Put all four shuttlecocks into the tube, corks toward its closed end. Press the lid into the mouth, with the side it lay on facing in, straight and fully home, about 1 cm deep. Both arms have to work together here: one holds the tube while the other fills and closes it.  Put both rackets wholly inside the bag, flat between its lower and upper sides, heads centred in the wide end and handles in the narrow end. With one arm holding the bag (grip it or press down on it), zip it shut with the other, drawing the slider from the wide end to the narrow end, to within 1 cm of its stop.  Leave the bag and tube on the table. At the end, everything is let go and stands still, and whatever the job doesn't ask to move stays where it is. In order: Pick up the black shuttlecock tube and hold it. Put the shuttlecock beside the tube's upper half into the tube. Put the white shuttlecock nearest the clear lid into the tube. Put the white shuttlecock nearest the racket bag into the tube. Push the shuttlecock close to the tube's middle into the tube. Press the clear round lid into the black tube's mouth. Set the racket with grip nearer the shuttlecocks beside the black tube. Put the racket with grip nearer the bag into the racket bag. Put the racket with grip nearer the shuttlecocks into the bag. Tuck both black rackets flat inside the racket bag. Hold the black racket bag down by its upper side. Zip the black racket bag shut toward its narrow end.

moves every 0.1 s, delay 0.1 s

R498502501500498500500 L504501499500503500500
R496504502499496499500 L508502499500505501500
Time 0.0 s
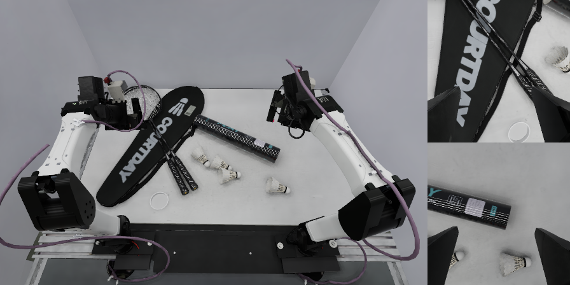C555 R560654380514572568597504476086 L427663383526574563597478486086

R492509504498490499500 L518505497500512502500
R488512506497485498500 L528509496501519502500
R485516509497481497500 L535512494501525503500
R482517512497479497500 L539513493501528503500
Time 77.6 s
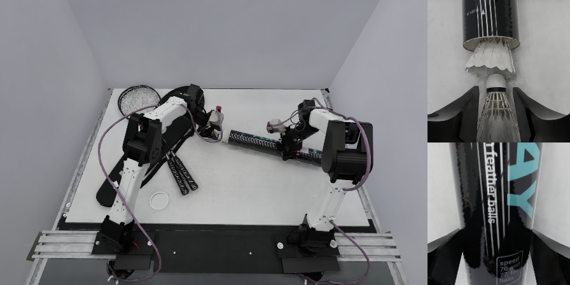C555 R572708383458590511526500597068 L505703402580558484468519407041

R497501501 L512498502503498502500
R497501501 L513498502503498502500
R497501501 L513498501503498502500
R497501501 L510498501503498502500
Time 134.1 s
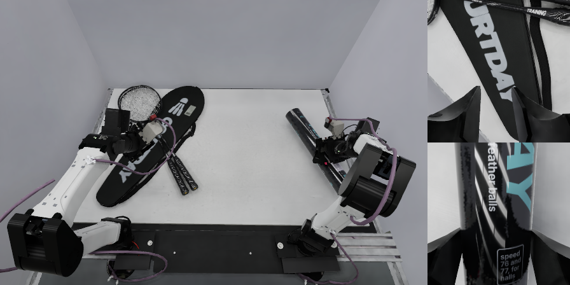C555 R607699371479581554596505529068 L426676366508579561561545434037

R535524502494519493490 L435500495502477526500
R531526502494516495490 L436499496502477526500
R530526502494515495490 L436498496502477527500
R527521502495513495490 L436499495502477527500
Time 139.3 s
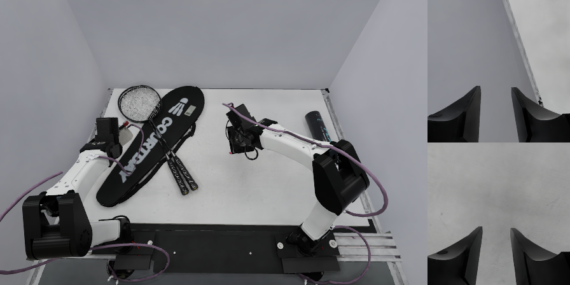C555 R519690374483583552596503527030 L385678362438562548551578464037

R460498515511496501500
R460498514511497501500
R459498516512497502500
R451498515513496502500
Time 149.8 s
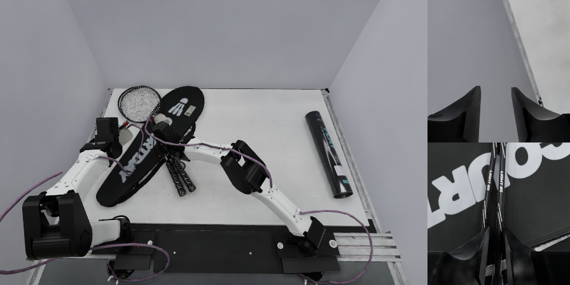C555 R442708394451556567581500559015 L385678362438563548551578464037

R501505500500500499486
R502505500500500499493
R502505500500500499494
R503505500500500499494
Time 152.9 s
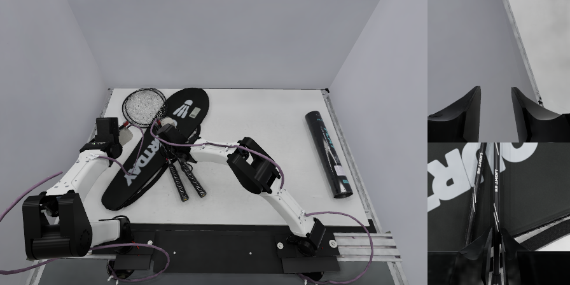C555 R453708387457563565582497557008 L385678362438563548551578464037

R532459499506510507494
R536458501506511507494
R538458504507512507494
R536458506508512508494
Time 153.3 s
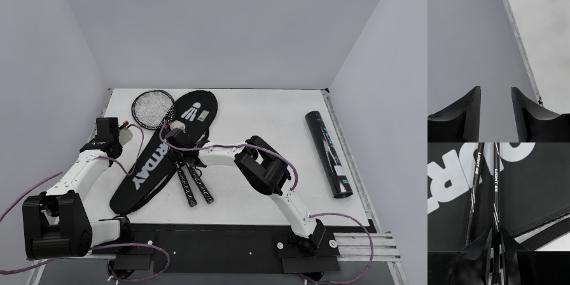C555 R464708382461564566585497553008 L385678362438563548551578464037

R538458507508513508494
R539458508508513508494
R536458509509512508494
R538458511509513508494
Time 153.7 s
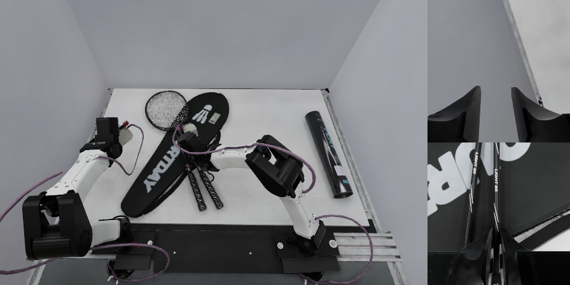C555 R475708379465564568588496548008 L385678362438563548551578464037

R539459513509513508494
R538459514509513508494
R541459515509513508494
R542459516510513508494
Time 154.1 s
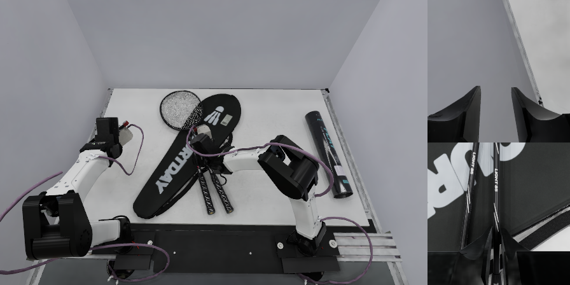C555 R490708378471565570591496541008 L385678362438563548551578464037

R541459516510512508494
R542459516510512508494
R541459517511512508494
R538459517511511508494
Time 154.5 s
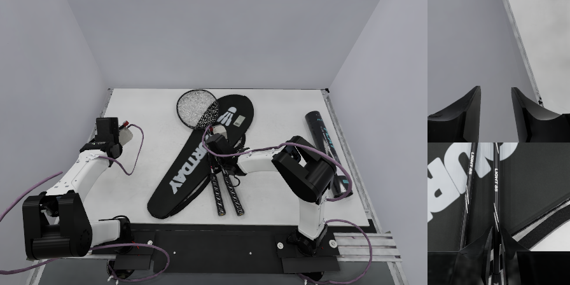C555 R503708377477566572594496534008 L385678362438563548551578464037

R538460517511511508494
R538459517512511508494
R536460517512510508494
R537460516512509507494
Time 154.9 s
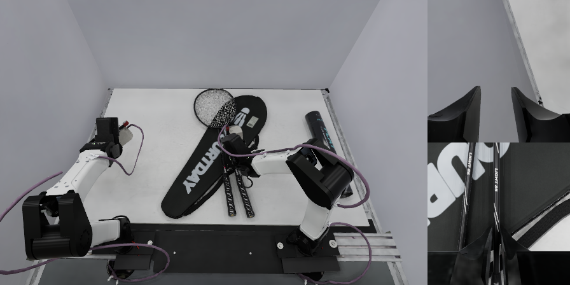C555 R518708377484566573597495525008 L385678362438563548551578464037

R536461517512508507494
R534461517513507507494
R535461517513507507494
R535461518513507506494
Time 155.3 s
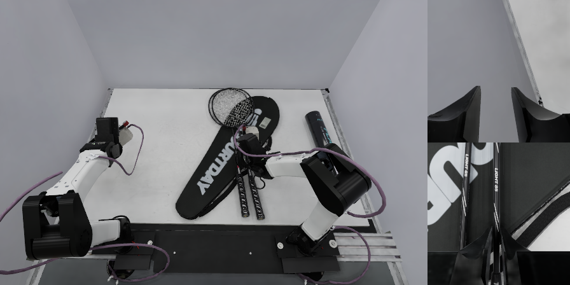C555 R532708376491567574599496516008 L385678362438563548551578464037

R534462518513506506494
R535462519514506506494
R535462518514505505494
R534462518514505505494
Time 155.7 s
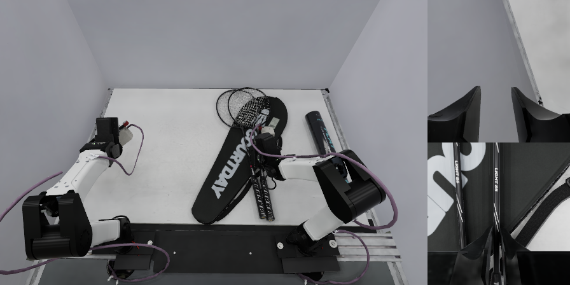C555 R548708376497567574600497507008 L385678362438563548551578464037

R536463519514506504494
R537464519515506503494
R532465519515505503494
R525470520515503502494
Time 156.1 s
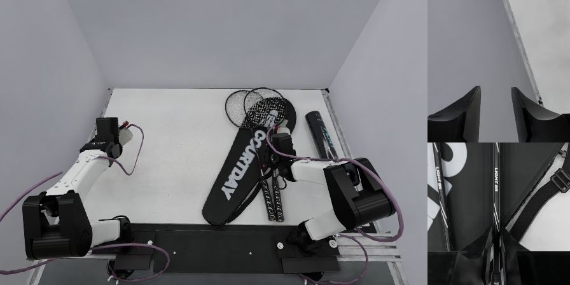C555 R561708375502568574600498499008 L385678362438563548551578464037

R520475520515502502494
R513482520514501501494
R509489519514501500494
R505495518512500499494
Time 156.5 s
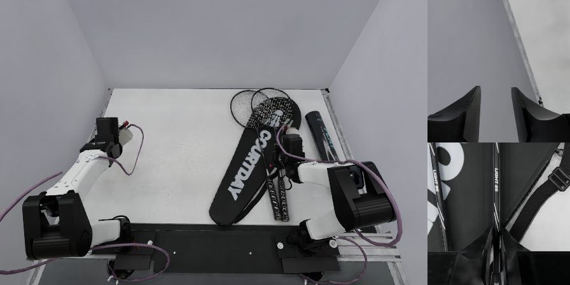C555 R565708376501565576600501498008 L385678362438563548551578464037

R504501515510501499494
R503504509507501499494
R503506503504501499494
R503505499
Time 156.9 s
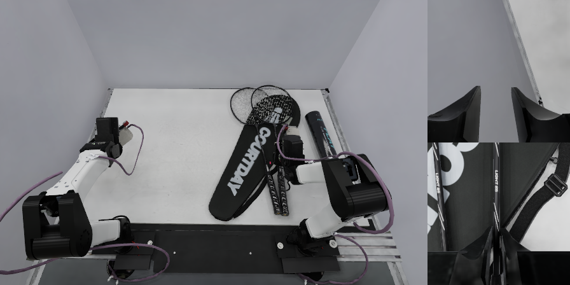C555 R565708381501556583600501498008 L385678362438563548551578464037

R503505496
R503506494497500498519
R503505493496500498520
R503506493496500498517
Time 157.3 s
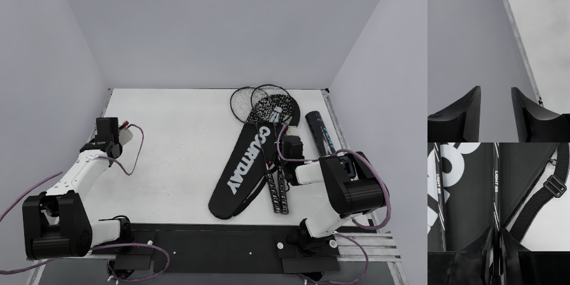C555 R566709382503554584600501496024 L385678362438563548551578464037

R500503493497499499500
R499503493497499499500
R499504493497498499500
R498503493497498499500
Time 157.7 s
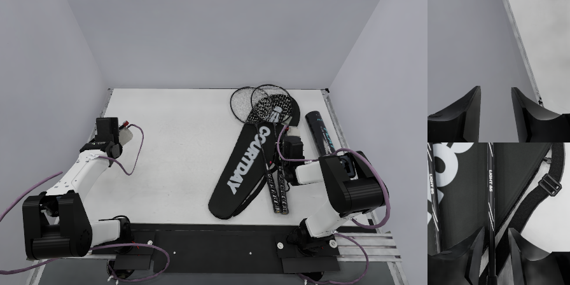C555 R566709382503554584600500496026 L385678362438563548551578464037

R498496493497498500500
R498489493497498499500
R493474492496498499500
R487461493496497499500
R473459496497496499500
R459458503502494500500
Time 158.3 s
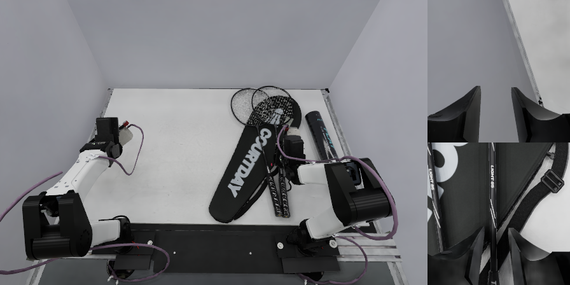C555 R566708377503563578600498497026 L385678362438563548551578464037

R457457511506495501500
R454456516510497503506
R452455520512498504506
R445455521513497505505
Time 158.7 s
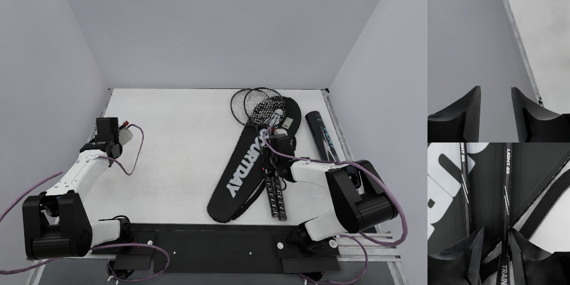C555 R554708371500571570600493507031 L385678362438563548551578464037

R456457524513498507500
R455458523513499508500
R452459523513499508500
R441458522512497508500
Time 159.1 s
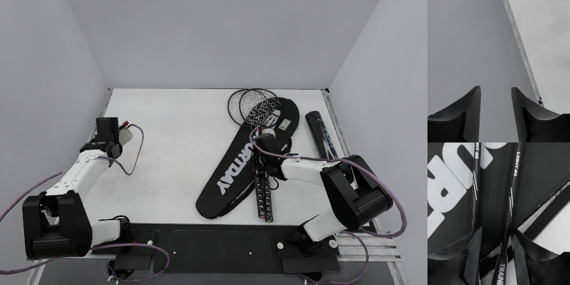C555 R545708370500573568599490511032 L385678362438563548551578464037

R448458522513497509500
R448458521512498510506
R448458520512499510506
R437458520511497510500
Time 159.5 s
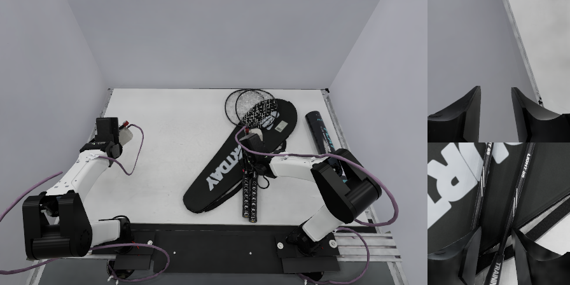C555 R534708370497575566598489517037 L385678362438563548551578464037

R445457520512498511500
R460457521513500511500
R459458520512500511500
R448458519512499511500
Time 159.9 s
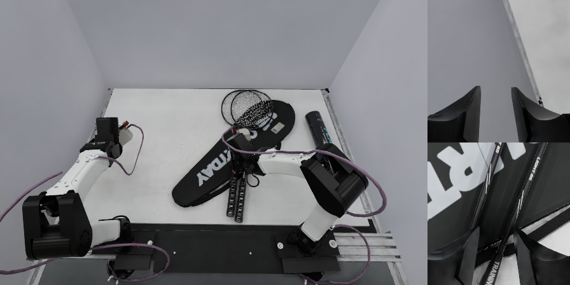C555 R526708369495577564597489521037 L385678362438563548551578464037

R434457519511497511500
R441457518512497512506
R442457516511497513506
R442458515510498512500
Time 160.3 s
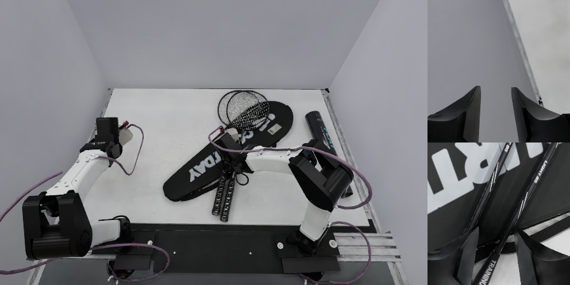C555 R516707369493578563596488525041 L385678362438563548551578464037

R432458514509496512500
R439457515510497513500
R454458514510499514500
R455458513509499513500
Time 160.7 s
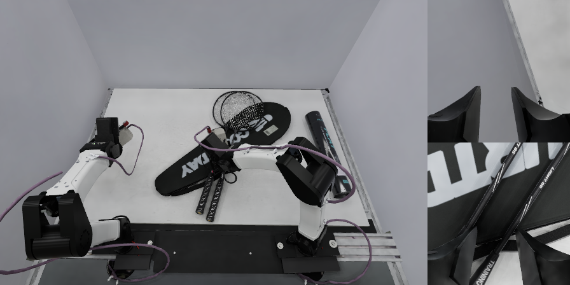C555 R505707368492579561595487530043 L385678362438563548551578464037

R444458512508498513500
R444457513509497513500
R437458510508496514500
R451458510508498514500
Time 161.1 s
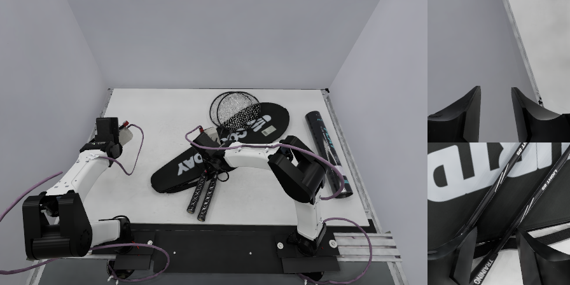C555 R499707368491580559594486532043 L385678362438563548551578464037

R443458510507497514506
R435458507507496515506
R440458507507496515500
R435459505507495515500
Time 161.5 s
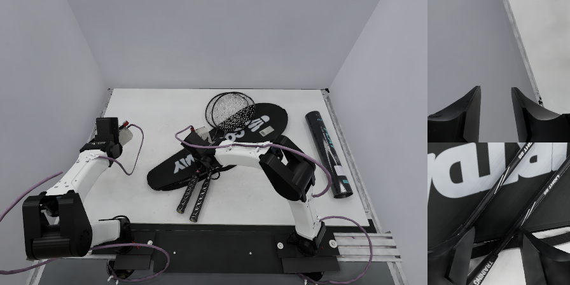C555 R489707368490581557592486536048 L385678362438563548551578464037

R449459505506497515500
R441459506506496515500
R434459503505495515500
R439459503505495515500
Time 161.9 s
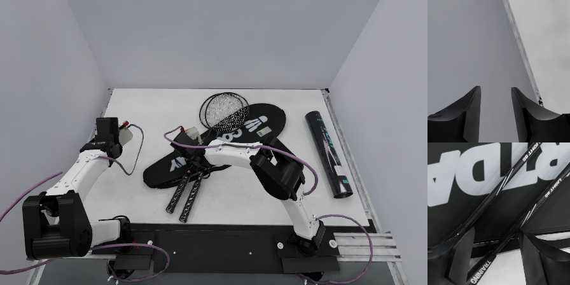C555 R482707368489582556591486538048 L385678362438563548551578464037

R435459501505495515500
R450460500505496515500
R446459501504496514506
R446460500504496515506
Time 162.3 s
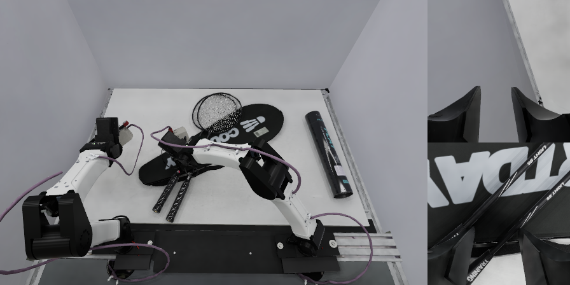C555 R472707368487583554590487542050 L385678362438563548551578464037

R442459500504496515500
R445459499504496515500
R450459498504496515500
R455460499504497515500
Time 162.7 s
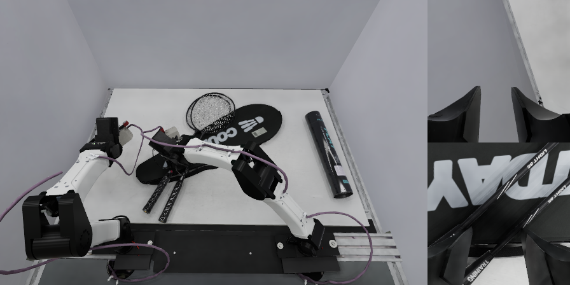C555 R464706368486584552588487545054 L385678362438563548551578464037

R459460499504497515500
R459460499504497515500
R458460499505497515500
R457460498505497516500
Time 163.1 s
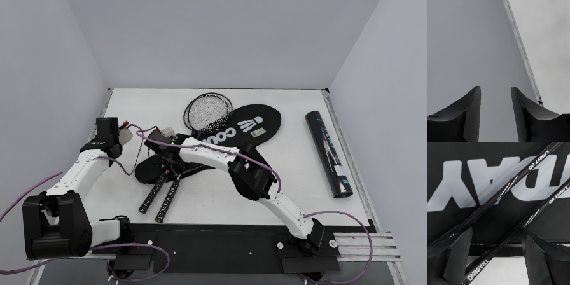C555 R462706367486585551588487546054 L385678362438563548551578464037

R457461498505497516500
R459461498505497516500
R462461499505497516500
R465461499505498516500
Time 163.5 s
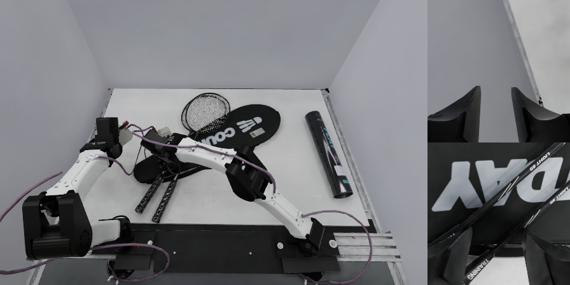C555 R459706367486585550587487547054 L385678362438563548551578464037

R466461499505498516500
R466461499505498516500
R466461499505498516500
R469463500506498515500
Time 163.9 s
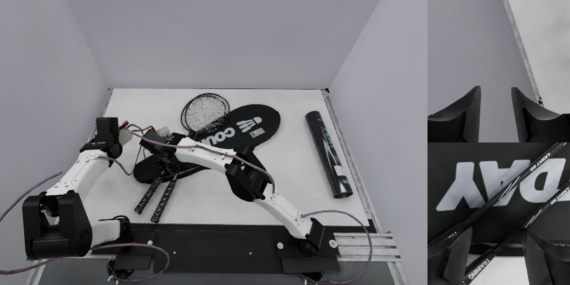C555 R458705367484585550587489548054 L385678362438563548551578464037

R476469503505499512500
R486475507505501509500
R493478509504502507500
R499483508503502504500
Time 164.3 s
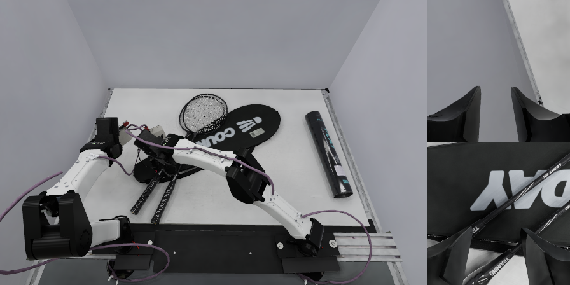C555 R450701365474582551587496549054 L385678362438563548551578464037

R503486506
R505489504
R505493503
R504498502
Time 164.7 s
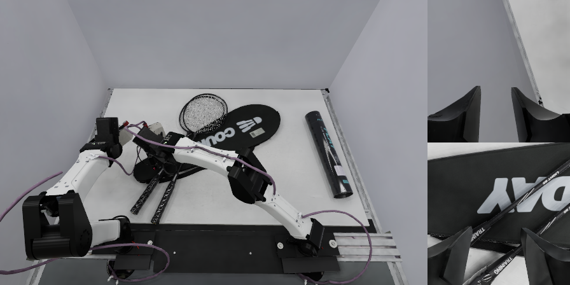C555 R449696366471580553587499549054 L385678362438563548551578464037

R504504501
R505506500
R505506501
R505506501
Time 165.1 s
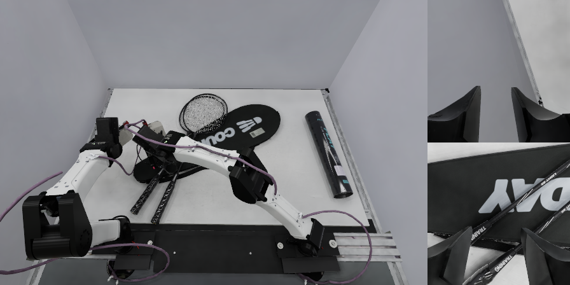C555 R449695366471580553587499549054 L385678362438563548551578464037

R504506500
R504506500
R503506500
R502506500
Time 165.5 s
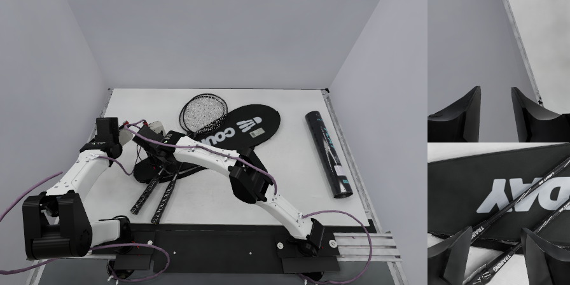C555 R449696366472580554587498549054 L385678362438563548551578464037

R501505500
R501505500
R501505500
R500505500
